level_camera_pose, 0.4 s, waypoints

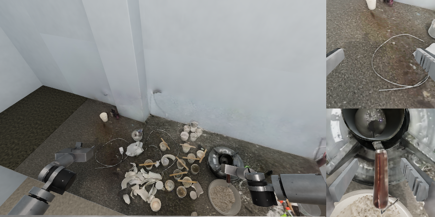R 394 838 331, 11 89 44, 97 0 -25, 46. L -444 741 422, -3 67 74, 100 2 2, 77. Base. Camera 956, 0 71 71, 100 0 0
R599710333511589544597500475046 L389685356497567574600502502077 B500500500

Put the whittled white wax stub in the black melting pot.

R599703332512589544597500475046
